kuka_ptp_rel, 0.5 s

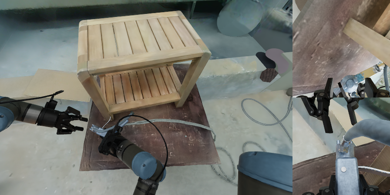R joints -26 -123 -120 28 78 -8, 470 223 104, 55 63 -54, 82 -51 24, 35. L joints -54 -109 -101 -99 54 15, 512 321 137, -3 -78 -63, 60 -52 61, 51. Camera 278 43 753, 51 -5 -86, -7 -100 2

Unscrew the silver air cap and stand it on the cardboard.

R: PTP_REL {A1 -0.03, A2 -0.05, A3 0.06, A4 0.10, A5 0.04, A6 -0.05}
R: GRIP(0.0)
L: PTP_REL {A1 -2.30, A2 2.74, A3 -5.48, A4 4.57, A5 -1.13, A6 -2.54}
L: GRIP(50.2)
